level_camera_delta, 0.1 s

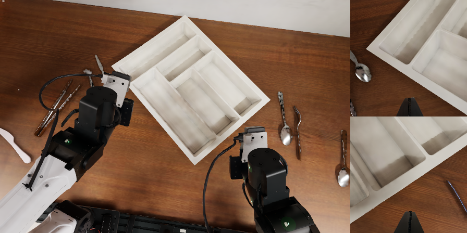R 185 604 86, 2 72 69, 99 -10 8, 0. L -147 582 226, 10 64 76, 96 14 -25, 0. Camera 747, 0 96 27, 100 0 0

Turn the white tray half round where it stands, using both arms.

R481487515492499500500 L524492530492500501500
